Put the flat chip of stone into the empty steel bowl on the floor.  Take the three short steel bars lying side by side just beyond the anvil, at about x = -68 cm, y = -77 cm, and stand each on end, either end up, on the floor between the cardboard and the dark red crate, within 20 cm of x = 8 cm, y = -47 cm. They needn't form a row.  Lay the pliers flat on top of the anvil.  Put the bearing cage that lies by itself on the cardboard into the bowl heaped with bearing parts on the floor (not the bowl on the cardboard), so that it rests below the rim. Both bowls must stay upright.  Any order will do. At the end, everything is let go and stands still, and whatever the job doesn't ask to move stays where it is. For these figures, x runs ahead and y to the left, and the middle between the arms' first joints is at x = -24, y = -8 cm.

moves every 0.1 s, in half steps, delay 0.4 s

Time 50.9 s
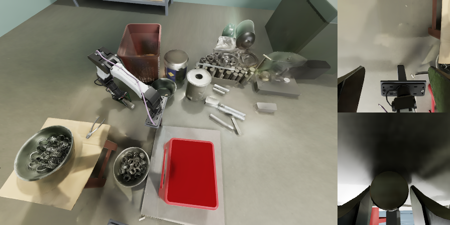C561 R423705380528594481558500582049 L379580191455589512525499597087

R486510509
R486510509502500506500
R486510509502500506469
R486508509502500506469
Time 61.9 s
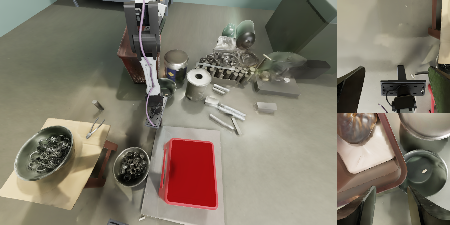C561 R486607435513584553591511460042 L379580191455589512525499597087

R677564463483572506500
R675570457485572507500
R670580446486572509500
R665588439487570511500
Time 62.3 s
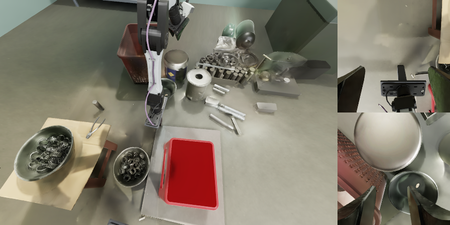C561 R523609442535582545565514425042 L379580191455589512525499597087

R657598427487568513500
R651606421488568514500
R640620412489566516500
R631630406489564518500
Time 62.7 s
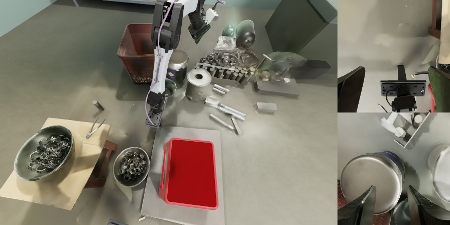C561 R556615442549580535534519408042 L379580191455589512525499597087

R614646399488562521500
R604656394489560523500
R582672391487556525500
R565682390487554530500
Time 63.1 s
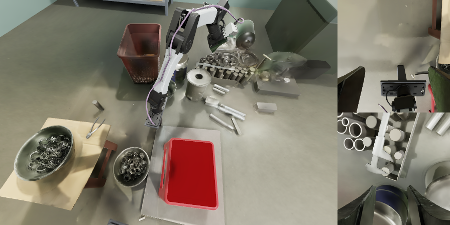C561 R585626435557579522502526403042 L379580191455589512525499597087

R538696393483548533500
R519704397482544535500
R491698408480536536500
R474684420480528534500
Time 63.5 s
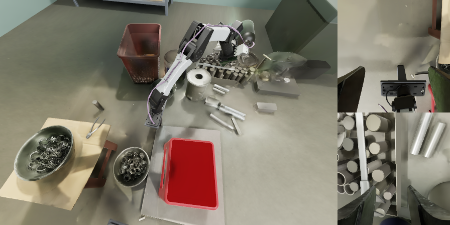C561 R608646423558581509473530408042 L379580191455589512525499597087

R459642438478518530500
R453608452478510528500
R453570461478508524500
R451552461480506523500
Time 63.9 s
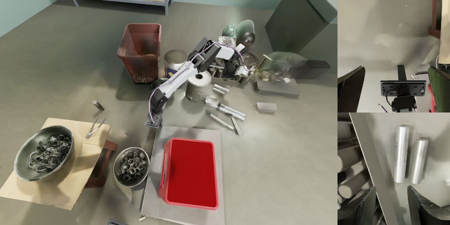C561 R618672412552586499454527415042 L379580191455589512525499597087

R446548457479506526500
R443550454479506526500
R441550454477506526500
R441552454477506526500
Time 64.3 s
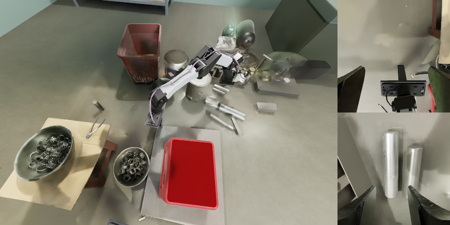C561 R620682410550587497451526417042 L379580191455589512525499597087

R441552454477506526500
R441548456480504528500
R446534463483502525500
R455518473485500520500
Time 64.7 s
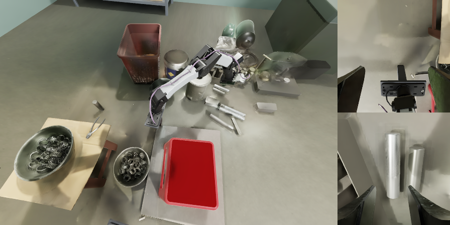C561 R620682410550586497450526417042 L379580191455589512525499597087

R466506480489500516500
R472504484492500513500
R477502489495500510500
R483504493496500508500
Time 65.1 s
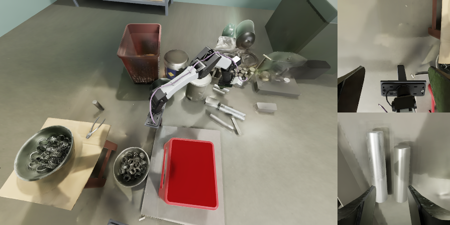C561 R617688407546589492447519417042 L379580191455589512525499597087

R488502496
R495502497
hold
hold
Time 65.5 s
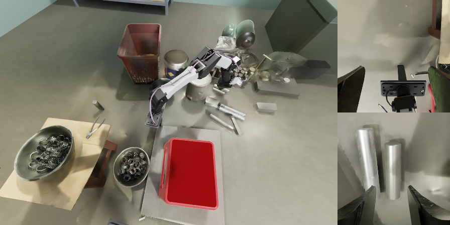C561 R614688405542590489446514417042 L379580191455589512525499597087

hold
hold
hold
hold
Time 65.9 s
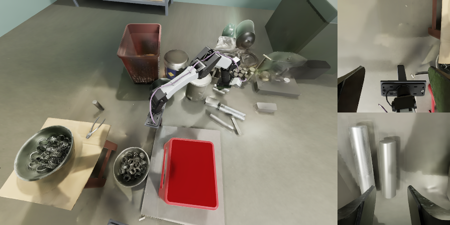C561 R613688404540591488446512417042 L379580191455589512525499597087

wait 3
R501504504
R502508506
R502520508
R501534508
R497546505
R496552506
R498550507
R501544510
R502538512
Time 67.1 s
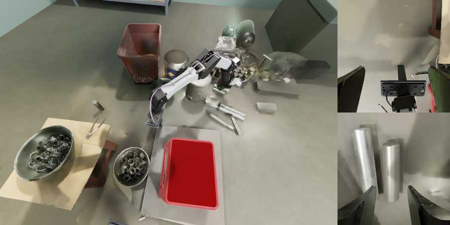C561 R614691405540591488446513417042 L379580191455589512525499597087

R502536512
R504532511
R499534511
R499528509
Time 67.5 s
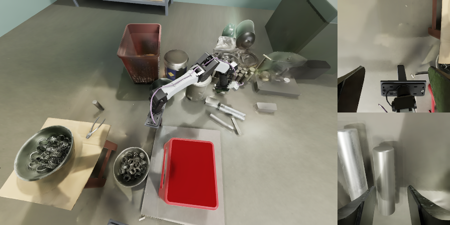C561 R613699404539591487445511417042 L379580191455589512525499597087

R496520508
R496518506
R494518506
R494518506
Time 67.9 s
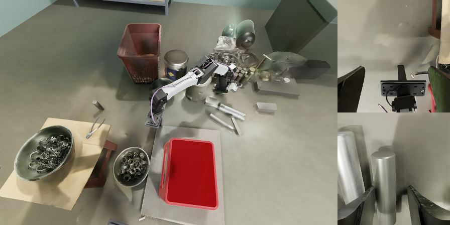C561 R614703405539591487445512417042 L379580191455589512525499597087

R496518506
R496516506500498500469
R496516506500498500469
R492516502498498501481
R487516500499498503485
R487510498499498503484
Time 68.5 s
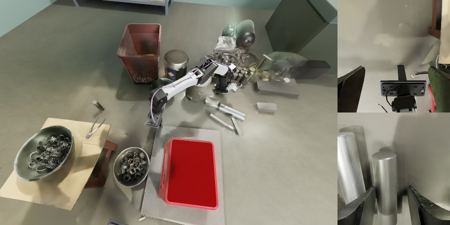C561 R615703406540591488445513417036 L379580191455589512525499597087

R487504498499498503484
R485490494
R482474491497498505490
R479446488496498508490
R477418487496498508490
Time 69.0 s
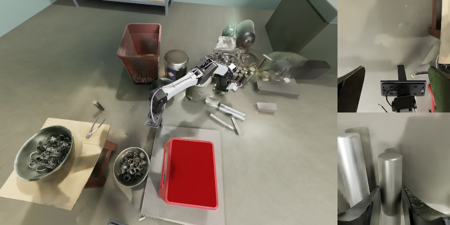C561 R615703406541590488445514417027 L379580191455589512525499597087

R477394487494498508490
R486370490497498505490
R509360503
R528350514507498489490
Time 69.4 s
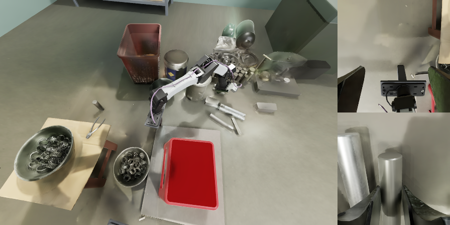C561 R615703406542590488445515418027 L379580191455589512525499597087

R541354522511498484490
R546360525513498481490
R546368525513498481490
R541378522511498484490
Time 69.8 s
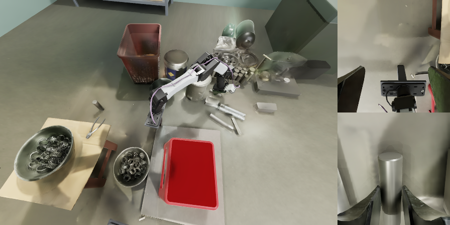C561 R607702401532593482444504417027 L379580191455589512525499597087

R538384521510498484490
R538384521510498484490
R540388520511498484490
R538396519510498484490
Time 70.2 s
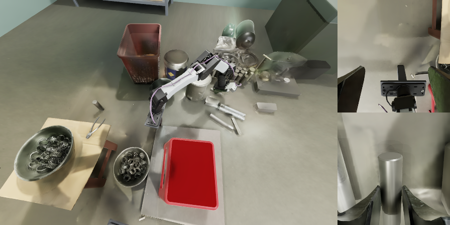C561 R608699402533593483445505417027 L379580191455589512525499597087

R531416517508498487490
R523442511506500492490
R513470506504500494490
R507490502
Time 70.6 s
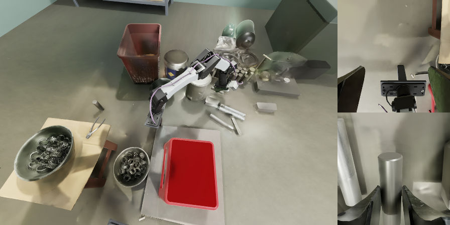C561 R609693403535592484445507417027 L379580191455589512525499597087

R505496503
R503498503
R503498503
R503498503
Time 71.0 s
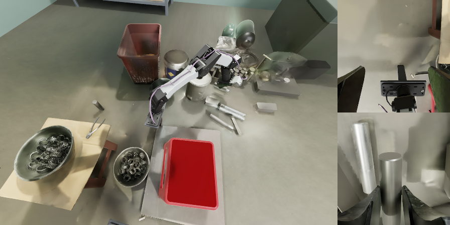C561 R612685404539591487446511417027 L379580191455589512525499597087

R503498503
R503498503
R505496503
R505498503
R506498504
R506498504
